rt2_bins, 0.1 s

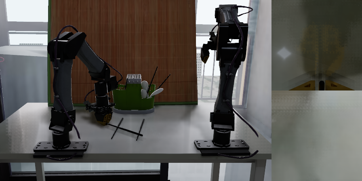R 272 -354 296, 44 2 -90, 0 -100 -2, 93. L 214 166 19, -6 -6 -100, 77 -64 -1, 5. Camera -950 37 483, 97 -1 -26, -2 -100 0

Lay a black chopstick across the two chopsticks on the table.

0 128 128 128 128 128 128 0 128 128 128 128 128 128 255
